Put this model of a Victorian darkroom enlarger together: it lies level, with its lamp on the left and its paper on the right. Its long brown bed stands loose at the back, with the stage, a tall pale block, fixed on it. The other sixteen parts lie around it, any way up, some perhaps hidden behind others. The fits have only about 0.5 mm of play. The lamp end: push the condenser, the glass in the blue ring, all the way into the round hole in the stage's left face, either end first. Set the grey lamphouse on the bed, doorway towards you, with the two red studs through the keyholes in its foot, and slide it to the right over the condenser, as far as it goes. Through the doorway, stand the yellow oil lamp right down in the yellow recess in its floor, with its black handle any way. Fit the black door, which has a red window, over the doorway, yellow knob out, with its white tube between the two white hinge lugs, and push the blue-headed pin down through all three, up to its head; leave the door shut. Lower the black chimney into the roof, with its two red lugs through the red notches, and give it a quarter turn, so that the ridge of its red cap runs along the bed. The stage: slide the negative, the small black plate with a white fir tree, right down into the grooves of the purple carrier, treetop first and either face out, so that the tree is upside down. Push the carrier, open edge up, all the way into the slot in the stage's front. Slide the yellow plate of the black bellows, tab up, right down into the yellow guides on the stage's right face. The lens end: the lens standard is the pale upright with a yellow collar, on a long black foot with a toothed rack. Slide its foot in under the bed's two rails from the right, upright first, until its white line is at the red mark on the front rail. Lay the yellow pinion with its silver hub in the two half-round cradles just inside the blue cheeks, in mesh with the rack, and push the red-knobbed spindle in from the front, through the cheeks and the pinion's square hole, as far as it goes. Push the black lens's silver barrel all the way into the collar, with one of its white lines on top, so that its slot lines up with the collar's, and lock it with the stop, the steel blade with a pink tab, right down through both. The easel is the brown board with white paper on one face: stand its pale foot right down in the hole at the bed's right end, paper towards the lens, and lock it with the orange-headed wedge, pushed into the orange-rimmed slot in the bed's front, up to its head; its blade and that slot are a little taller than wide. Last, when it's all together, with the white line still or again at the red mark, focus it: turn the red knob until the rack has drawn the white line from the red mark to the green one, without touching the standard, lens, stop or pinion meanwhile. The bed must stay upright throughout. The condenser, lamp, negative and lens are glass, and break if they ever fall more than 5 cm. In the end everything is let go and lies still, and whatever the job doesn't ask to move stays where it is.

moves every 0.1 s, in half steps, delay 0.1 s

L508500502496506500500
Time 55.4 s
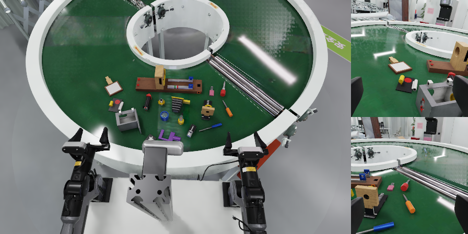C562 R568689333501506600600497499100 L421691339503506600599487497100

L518500505494510500500
L533490512486518503500
L541478520480522503500
L552454534476526505493
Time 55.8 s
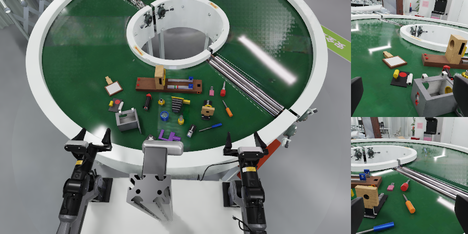C562 R568689333501506600600497499100 L425693339510513599599487492100

L558432543476526507493
L544440538484520505500
L546448544486518507494
L555456551482520511494
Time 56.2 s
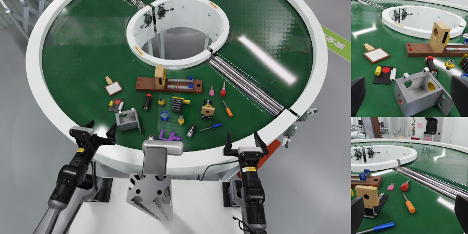C562 R568689333501506600600497499100 L432688344522527594597488480092

L550456548484518509500
L557460551486518511494
L563468555485520513494
L561472553486518511500
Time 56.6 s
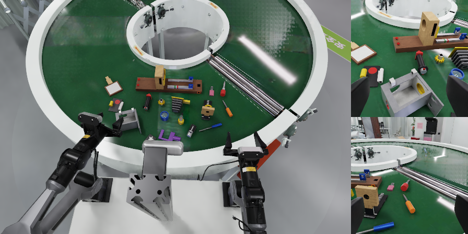C562 R568689333501506600600497499100 L441686351530540587595491471084

L563478553486518511495
L569486553485520513495
L566486549487520513500
L570494545486520511495
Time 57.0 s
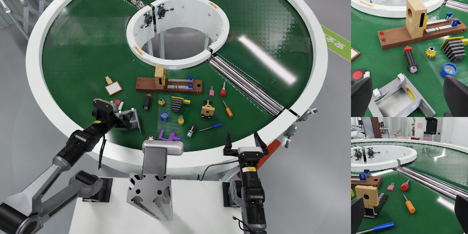C562 R568689333501506600600497499100 L451687359534553577592495462079

L574502545486520511495
L572500541488518509500
L572504537488520511495
L574510533488520511495
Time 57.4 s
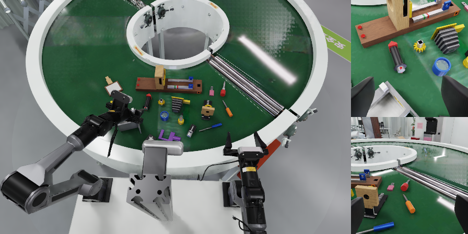C562 R568689333501506600600497499100 L461693365537564567588498452073

L569510529488520511500
L569514523488520511494
L569518521488522511494
L565516517490522508500
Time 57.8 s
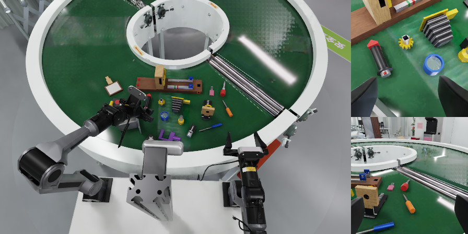C562 R568689333501506600600497499100 L472701369538574555582501443066

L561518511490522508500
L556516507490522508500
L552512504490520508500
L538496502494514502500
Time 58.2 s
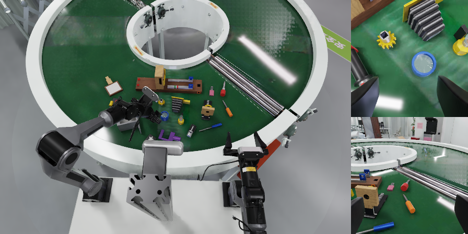C562 R568689333501506600600497499100 L480711371537582544574503433065

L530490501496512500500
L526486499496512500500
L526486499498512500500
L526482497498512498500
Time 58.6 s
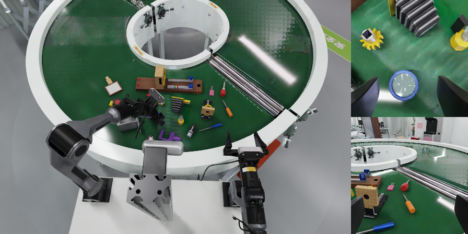C562 R568689333501506600600497499100 L483717371536585538569503428065

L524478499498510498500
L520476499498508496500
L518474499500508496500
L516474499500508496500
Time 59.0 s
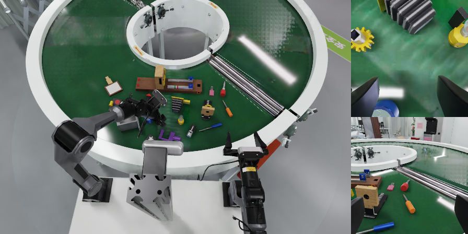C562 R568689333501506600600497499100 L485720371535587534566502425065

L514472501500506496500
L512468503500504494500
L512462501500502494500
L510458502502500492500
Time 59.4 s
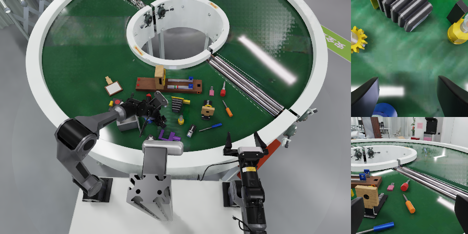C562 R568689333501506600600497499100 L486723371535588531563502422065

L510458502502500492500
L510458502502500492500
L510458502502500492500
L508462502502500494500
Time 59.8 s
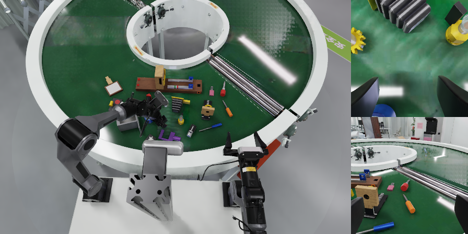C562 R568689333501506600600497499100 L487722370536588531563501422065

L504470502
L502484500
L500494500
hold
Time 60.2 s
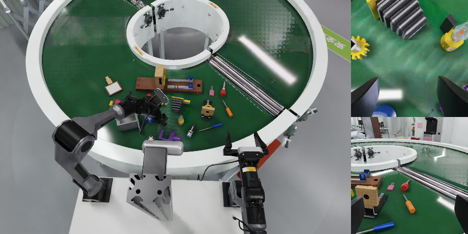C562 R568689333501506600600497499100 L487718371538587531563501422065

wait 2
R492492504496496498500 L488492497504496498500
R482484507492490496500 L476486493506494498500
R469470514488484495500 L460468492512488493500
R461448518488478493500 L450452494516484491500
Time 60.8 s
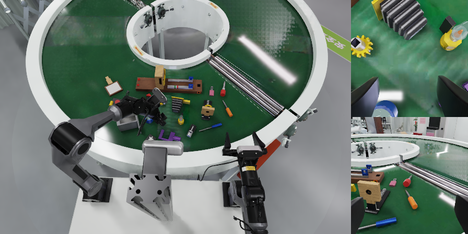C562 R566691334498511599600496502100 L485715370539586534564501423065

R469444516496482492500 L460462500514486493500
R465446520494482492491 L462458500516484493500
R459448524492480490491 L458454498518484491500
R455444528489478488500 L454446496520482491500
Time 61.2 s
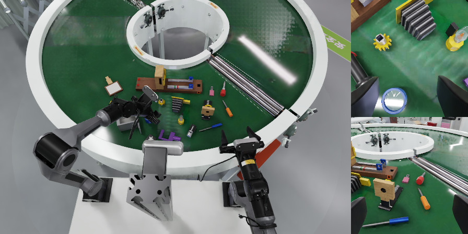C562 R560687336488520597599495514093 L479706369540580544570504429065

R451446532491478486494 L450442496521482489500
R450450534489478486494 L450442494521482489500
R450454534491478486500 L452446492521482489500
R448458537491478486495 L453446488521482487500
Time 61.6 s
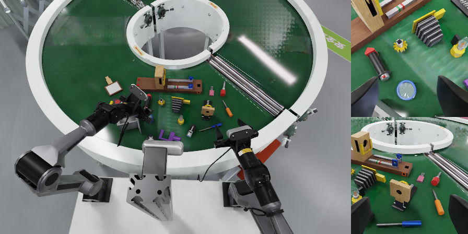C562 R552683341477531592596491527086 L471694367541572556577506436065

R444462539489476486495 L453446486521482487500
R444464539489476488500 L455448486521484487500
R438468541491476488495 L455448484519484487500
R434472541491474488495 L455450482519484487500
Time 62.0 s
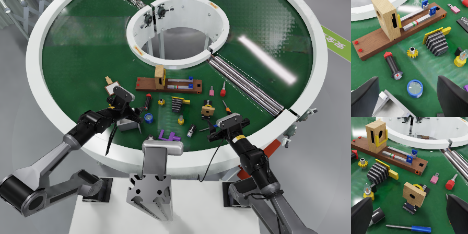C562 R543681347469542585591487540081 L463682362541561568583506445065

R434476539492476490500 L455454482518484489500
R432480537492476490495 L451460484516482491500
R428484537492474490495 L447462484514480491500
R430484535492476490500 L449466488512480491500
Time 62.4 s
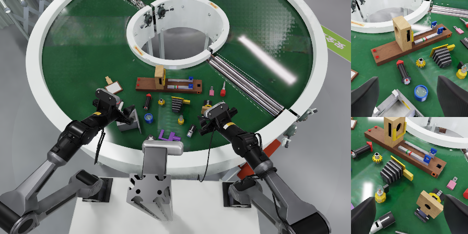C562 R533683354462553575583485553074 L454671357539550578589503454065

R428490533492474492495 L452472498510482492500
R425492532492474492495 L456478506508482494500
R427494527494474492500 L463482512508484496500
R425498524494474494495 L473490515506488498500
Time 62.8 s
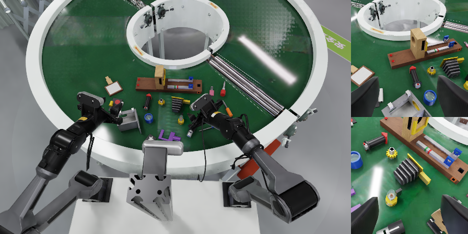C562 R522689360457563564574485565069 L445664353532542585594500465065

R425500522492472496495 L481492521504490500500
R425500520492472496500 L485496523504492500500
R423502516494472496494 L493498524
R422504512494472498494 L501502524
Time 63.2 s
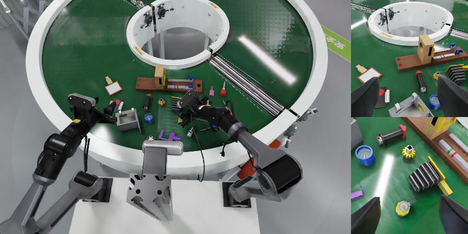C562 R511697365453571552564487576063 L440661352528538588596498471065

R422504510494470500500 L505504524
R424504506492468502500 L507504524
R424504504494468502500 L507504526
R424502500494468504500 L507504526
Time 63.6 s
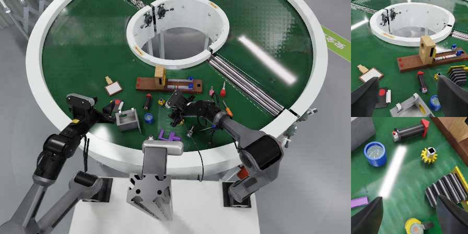C562 R500707368450577539552491585059 L439661352527537589596497471065

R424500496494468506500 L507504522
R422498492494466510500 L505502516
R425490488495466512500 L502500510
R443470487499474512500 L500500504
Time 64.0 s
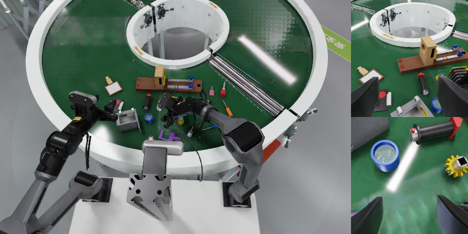C562 R490719370447581527539495592059 L440661355527537589596499471065

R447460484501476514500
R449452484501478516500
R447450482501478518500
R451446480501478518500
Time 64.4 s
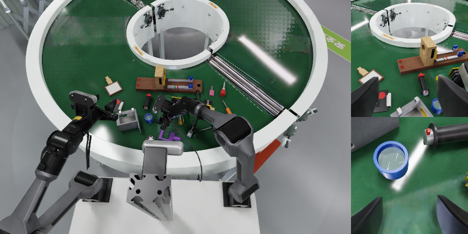C562 R485725370445581520531498595059 L440661355527537589596499471065

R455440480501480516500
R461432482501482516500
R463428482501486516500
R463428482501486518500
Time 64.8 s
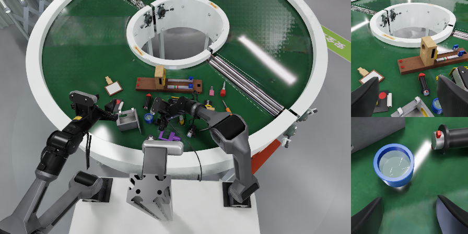C562 R481729370444581517527498596059 L440661355527537589596500471065

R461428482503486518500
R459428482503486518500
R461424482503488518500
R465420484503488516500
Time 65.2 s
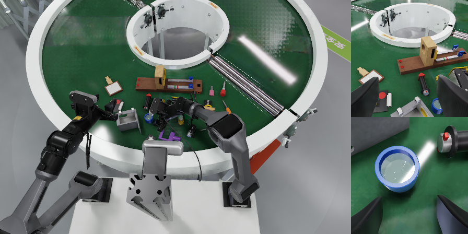C562 R479731370443581516525499597059 L440661355527537589596499471065

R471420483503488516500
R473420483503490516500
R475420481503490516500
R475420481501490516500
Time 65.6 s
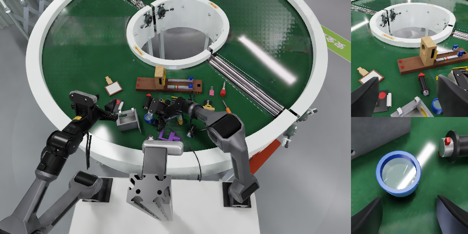C562 R478731370442580516525499597059 L440661355527537589596499471065

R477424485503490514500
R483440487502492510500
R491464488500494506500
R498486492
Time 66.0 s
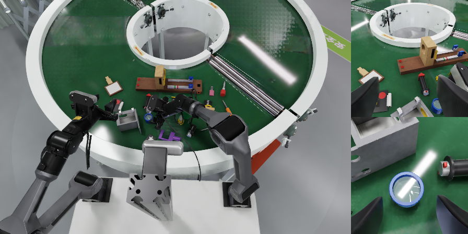C562 R475722369438577515521499598059 L440661355527537589596499471065

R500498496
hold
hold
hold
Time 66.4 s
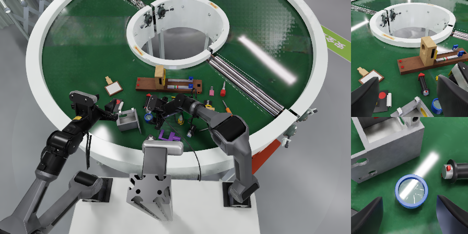C562 R475721368437576513520500598059 L440661355527537589596499471065

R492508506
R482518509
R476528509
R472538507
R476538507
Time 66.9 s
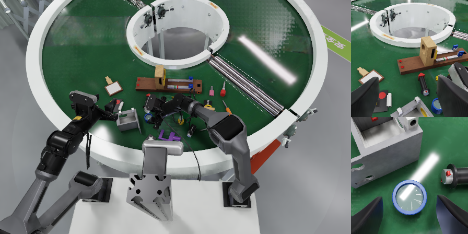C562 R473723369436576513520500598059 L440661355527537589596499471065

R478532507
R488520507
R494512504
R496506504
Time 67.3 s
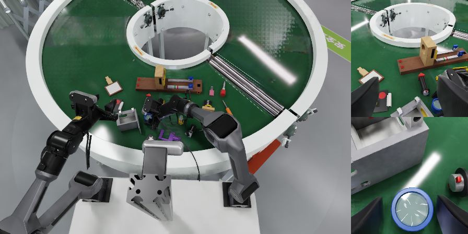C562 R470727369437576512520501598059 L440661355527537589596499471065

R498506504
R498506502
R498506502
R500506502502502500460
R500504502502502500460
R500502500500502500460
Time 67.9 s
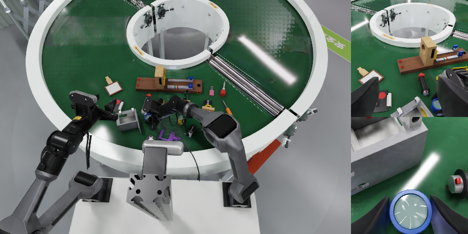C562 R469727370437576513520500598041 L440661355527537589596499471065

R502504498500500498461
R502504498498500498461
R502504498498500498461
R504492498
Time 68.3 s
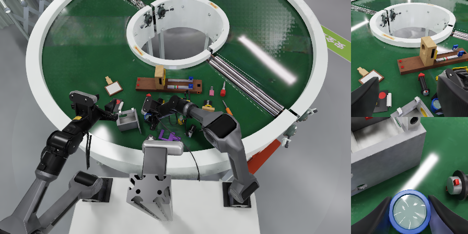C562 R469727370436576514521499598039 L440661355527537589596499471065

R504482496
R504470498
R502460498
R498462500
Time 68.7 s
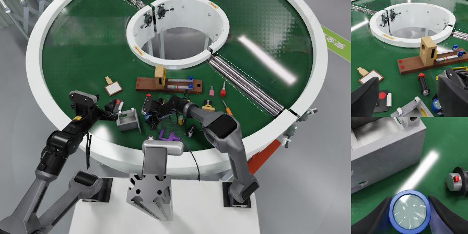C562 R470727369438577513521500598039 L440661355527537589596499471065

R496466504
R496474504
R498478504
R496478504
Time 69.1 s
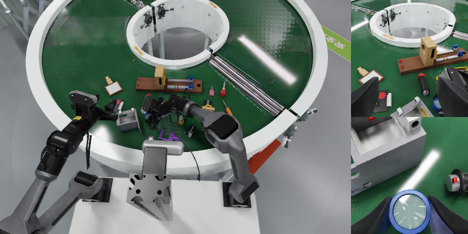C562 R470725369438578513521500598039 L440661355527537589596499471065

R496478504
R498482504
R500490504
R500496502
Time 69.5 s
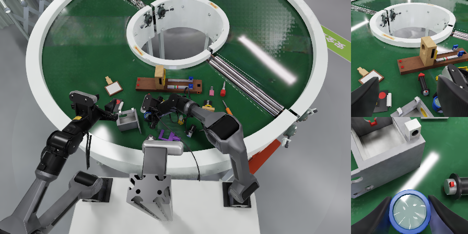C562 R469722369437577513520499598039 L440661355527537589596499471065

hold
hold
hold
hold
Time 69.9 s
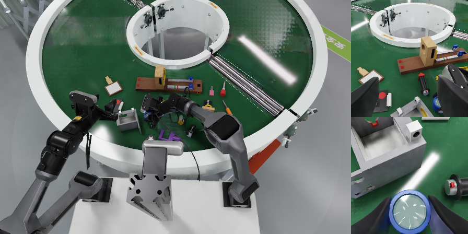C562 R469722369437577513520500598039 L440661355527537589596499471065

R504496502498504502490
R506490500496506502490
R508486500492510504490
R508488498490510504490
R510490496488512505490
R512492495486516507490
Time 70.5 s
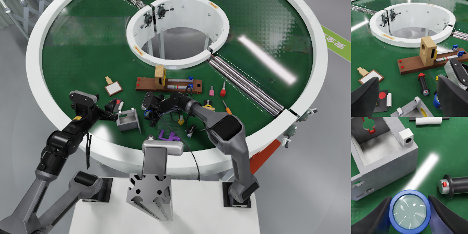C562 R470719370436576514524502597039 L440661355527537589596499471065

R516490495484518509490
R516490499482520509490
R518490501482522509490
R518490501480522509490
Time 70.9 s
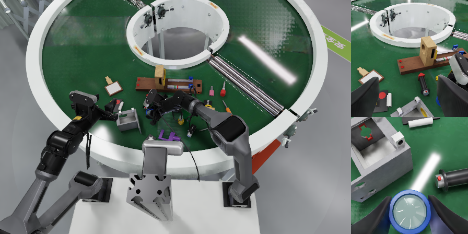C562 R473716370435574516533509594039 L440661355527537589596499471065

R518490501480522511490
R518490501480522511490
R516492501480522511490
R516492501480522511490
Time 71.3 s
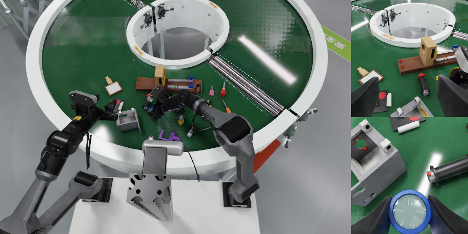C562 R476713372433572518544519588039 L440661355527537589596499471065

R516492501480520511490
R518492503480520511490
R518492503480522511490
R516494501480522511490
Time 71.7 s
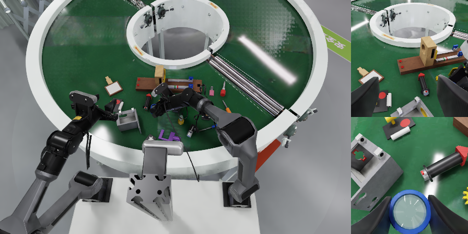C562 R478710373431569521553529580039 L440661355527537589596499471065

R516494501479522511490
R516494503481520513490
R518494505481520513490
R516494503481520513490
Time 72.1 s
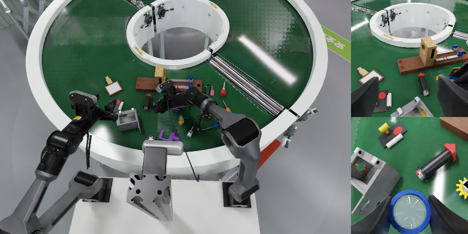C562 R481707375429567524560539570039 L440661355527537589596499471065

R516494503479520513490
R514494501479520513490
R516496501479520513490
R516496501479520513490
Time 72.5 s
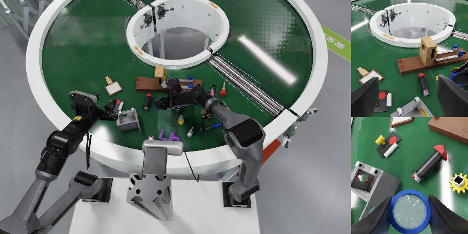C562 R484704377428564527565548559039 L440661355527537589596499471065

R516496503479518513490
R514494503481518513490
R514494501481518515490 L508504498496504504500
R514496499479518515490 L516510495494508506500
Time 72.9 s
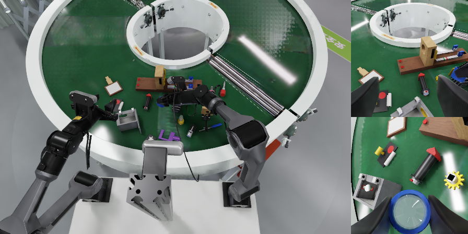C562 R487701378427561530567557547039 L440661355527537589596499471065

R514496501479518515490 L528520505489516513500
R514496503479518515490 L537526514485522519500
R514496501479518515490 L551534526481530523500
R514496501479518515490 L558540531479534523500
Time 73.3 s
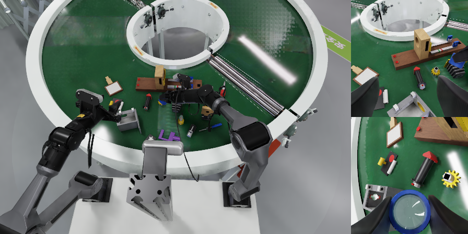C562 R490698380426558534567565534039 L445664356532545584593504462065

R514496501479518517490 L566542535481538521495
R514496501479516517490 L570542535481540517495
R512498501481516517490 L574538535485542513500
R510498502481514515490 L576538532484542509500
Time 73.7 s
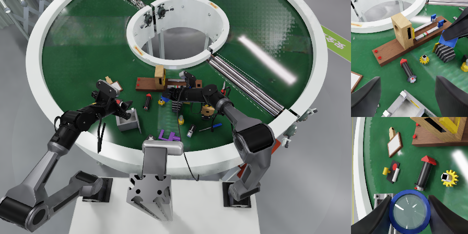C562 R494695381426555538565573521039 L455672363542558570582509443060

R504502498484510511490 L555522519490532504500
R504504498484508511490 L557520517492532500500
R506504500485510513490 L565520519490536498500
R506506500486508511490 L561516513492532498500
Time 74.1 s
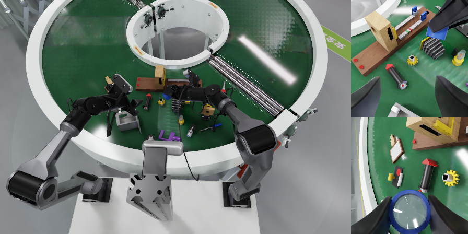C562 R495692382425553540562578512039 L465678369551564558569510428060

R504506498486506511490 L565516513494534494500
R502506498486506509490 L569516511494534492500
R500506496486506509490 L570514509494536490500
R498508496488504509490 L566510503496532490500
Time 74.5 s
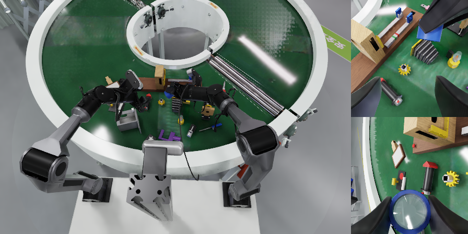C562 R497691383425551542558581505039 L473684376558566548557509418060

R496510498490502506490 L560502495495528488500
R496512498492502506490 L553494487495526488500
R496512498492502504490 L547488484495522486500
R496512498492500504490 L543482478495520486500
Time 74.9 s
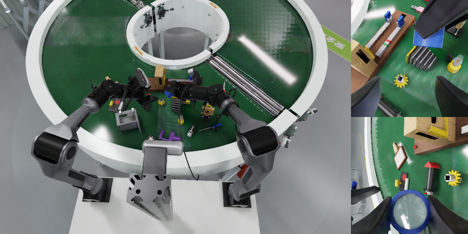C562 R497690384425550543556583501039 L479689381563566541548508413060

R496514498494500504490 L537478472495518488500
R496512498494500504490 L537476470495518488500
R496512498494500502490 L537476468495518486500
R496514500494500502490 L538476466495518486500
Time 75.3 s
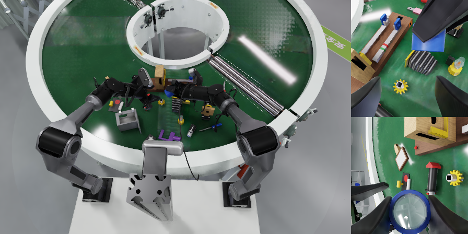C562 R497690384425550543555584499039 L482691383565565538544509411060

R496512500494500502490 L538476466495518486500
R496512500494500502490 L536472464495516486500
R496512500494500502490 L530470463493514486500
R496512500 L526466463493512486500
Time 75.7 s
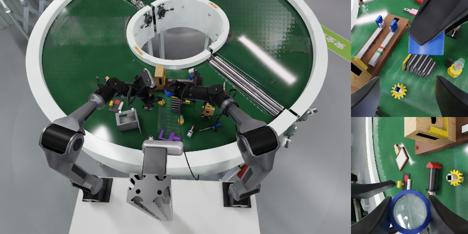C562 R497690384425550543554584499039 L484693383567565536541509409060

R496512500 L524464463495512486500
R496508500 L524464463495512486500
R498504498 L524464463493512486500
L518468465496510490500
